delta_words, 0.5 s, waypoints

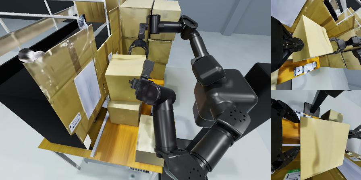R 16 543 848, -15 90 -41, -99 -14 7, 103. L -5 520 576, -20 58 79, 93 36 -3, 0. Camera 1041, 0 72 70, 100 -1 0

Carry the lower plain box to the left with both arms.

R left 12 up 4 near 78 tipnear 10 ccw 2 tipleft 1 L left 14 up 6 near 57 tipnear 3 cw 1 tipleft 1
